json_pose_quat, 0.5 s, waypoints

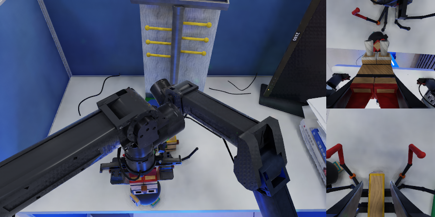R 405 38 65, -4 51 -86, 100 9 0, 57. L 216 36 187, 0 0 -100, 5 -100 0, 63. Camera -2 2 703, 65 -3 -76, -3 -100 1
{"right": {"position": [0.405, 0.038, 0.065], "rotation": [0.194, -0.649, -0.713, -0.178], "gripper": 0.057}, "left": {"position": [0.216, 0.036, 0.187], "rotation": [0.002, 1.000, 0.025, 0.001], "gripper": 0.063}}

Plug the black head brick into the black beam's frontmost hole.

{"right": {"position": [0.405, 0.046, 0.047], "rotation": [0.192, -0.654, -0.710, -0.177]}, "left": {"gripper": 0.022}}
